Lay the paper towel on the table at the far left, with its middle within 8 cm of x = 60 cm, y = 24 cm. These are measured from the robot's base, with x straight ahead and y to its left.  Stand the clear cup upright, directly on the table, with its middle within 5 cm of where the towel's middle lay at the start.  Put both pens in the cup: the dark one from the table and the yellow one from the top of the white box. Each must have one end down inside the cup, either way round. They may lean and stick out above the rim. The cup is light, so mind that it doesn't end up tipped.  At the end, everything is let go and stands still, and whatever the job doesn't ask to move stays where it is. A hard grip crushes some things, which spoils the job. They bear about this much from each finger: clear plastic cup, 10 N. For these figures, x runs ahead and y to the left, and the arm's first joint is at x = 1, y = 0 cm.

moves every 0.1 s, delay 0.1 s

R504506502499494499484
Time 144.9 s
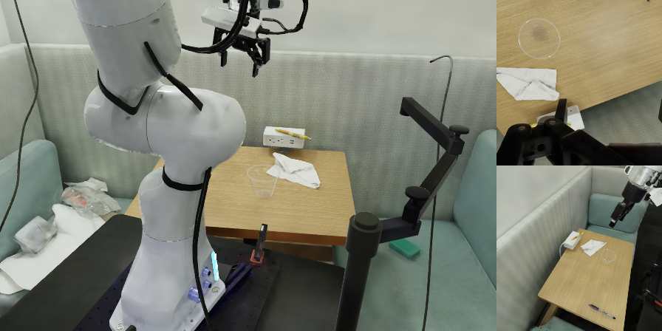C530 R495581507490597521411482542088e466482385

R508512504497487499485
R512518506496481498487
R516521509495477498500
R518522511494475498500
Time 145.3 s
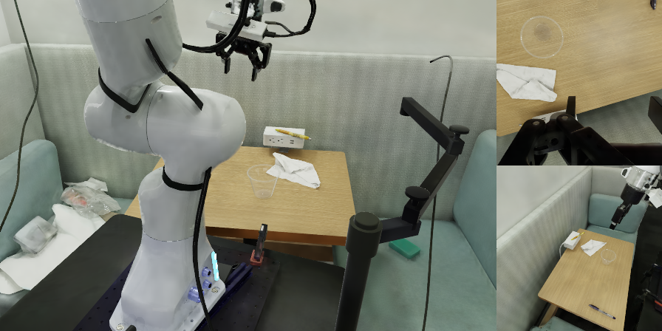C530 R496584507489598518407484532072e467482388

R518522511493474498500
R518521512493474498500
R518520512493475497500
R514513509495481498500
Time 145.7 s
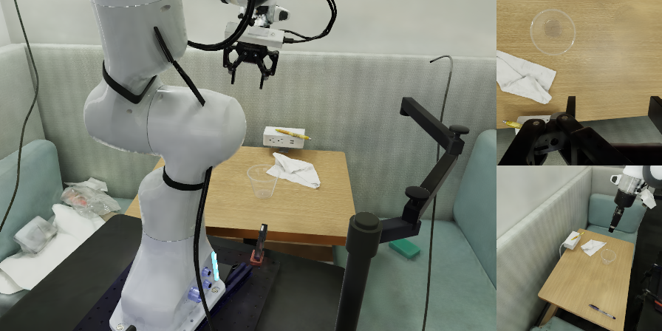C530 R500591509487599510401486510072e471482397

R513511508495483498500
R511509507495484498500
R511508506496485498500
R510507505496487498500
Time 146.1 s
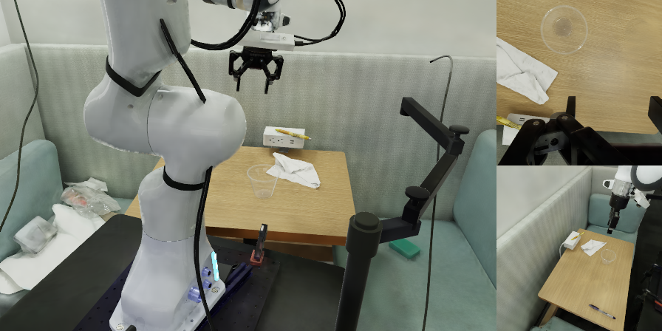C530 R503596511488599505401488494072e474483405

R510506504496488499500
R509505504496489499500
R509505504497489499500
R509505504497489498500
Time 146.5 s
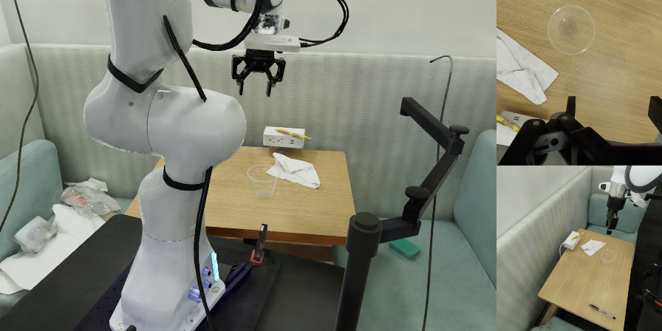C530 R505599512488599501402489483072e475484409

R508503503497491498500
R506501502498494499500
R505499502498496499500
R504497501498497499500
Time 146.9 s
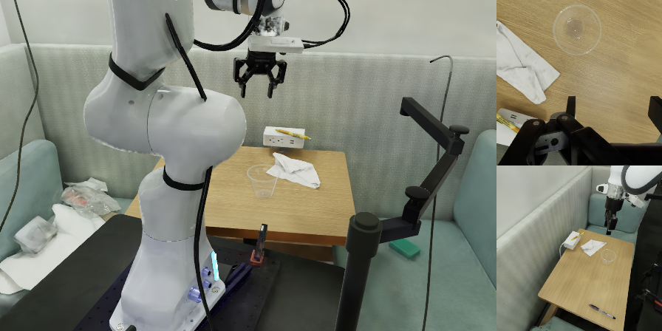C530 R506601513489599499403489478072e476484411

R504497500498497499500
R504497500499497500500
R503498500
R502499500
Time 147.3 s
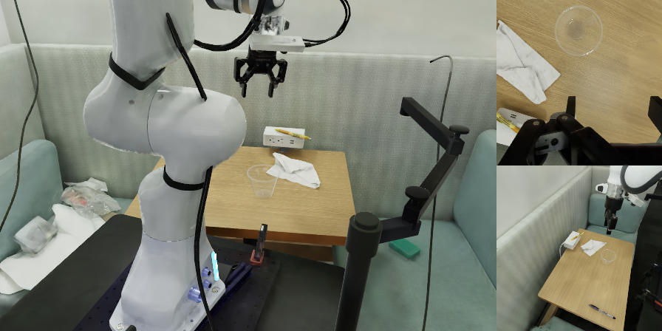C530 R507600513489599498404489476072e476484412

hold
hold
hold
hold
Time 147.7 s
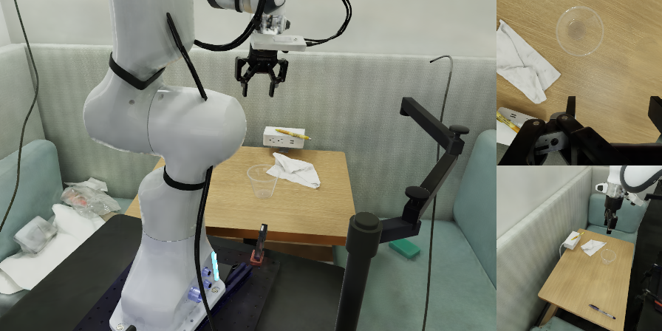C530 R507600513489599498404489475072e476485412

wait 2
R506507503500498499500
R512515506500495499500
R520525511501491499500
R527534516502488498500
R530538518502487498500
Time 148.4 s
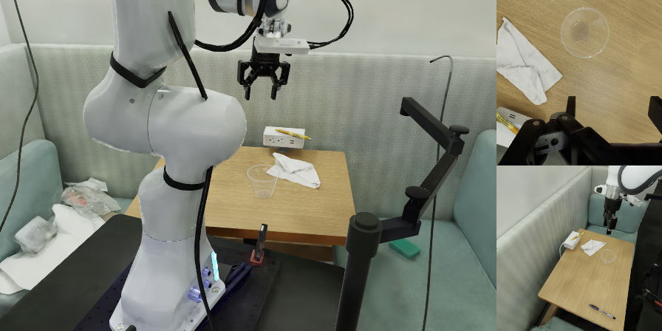C530 R510603513490599497405489470072e477486415

R532540519502486498500
R533540520502486498500
R533539521503486498500
R533539522503486498500
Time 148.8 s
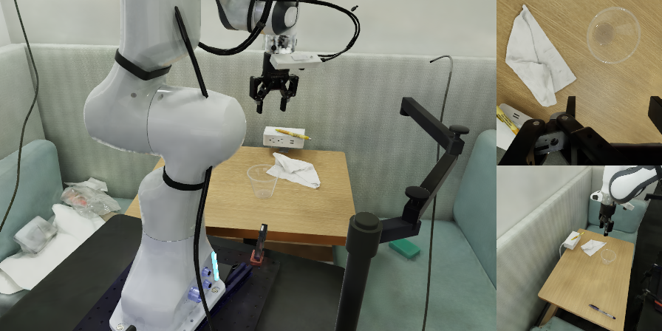C530 R518614517492600496411491456072e481490425

R533539522503486498500
R532539522503486498500
R532539522503486498500
R532539522503486499500
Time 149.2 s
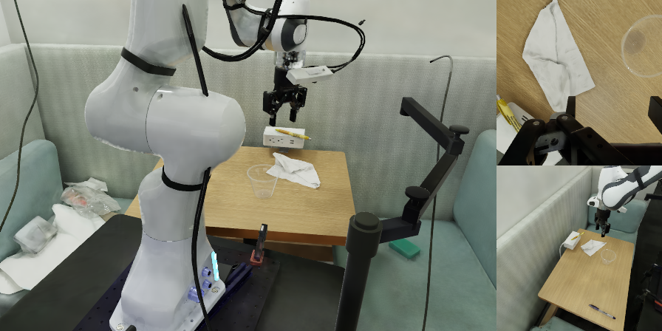C530 R529627522495600496419493441072e486497436

R531539522503486499500
R531539523503487499500
R530540523504487499500
R530540523504488499500
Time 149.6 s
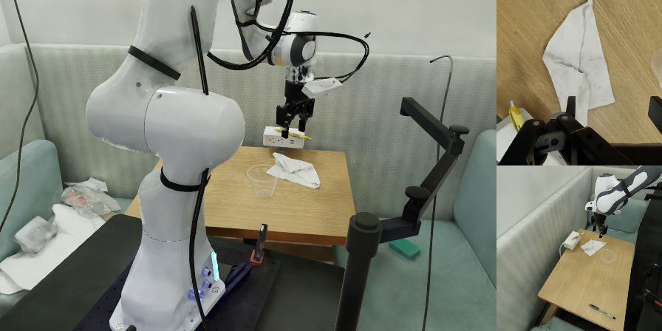C530 R536637525497600496427495432072e490503443

R526540521504488499500
R522537519503488499500
R517532517503489499500
R514526516504491500500
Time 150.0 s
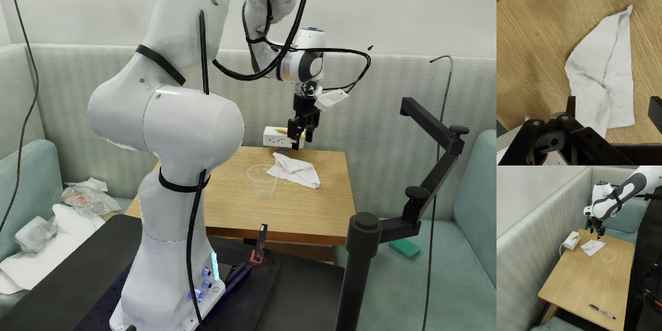C530 R544648528499600496437496423072e495512449

R511521514504493500500
R508514512504495500500
R505511510503496500500
R503510508503497500500
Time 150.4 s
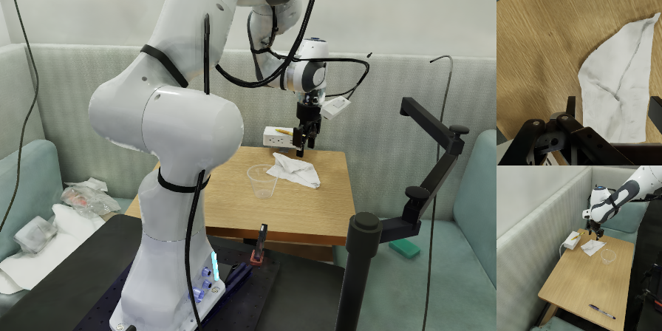C530 R547654530499600496443497418072e498517452

R501510507504497500500
R501511506504497500500
R501511506504497500500
R501511505503497501500
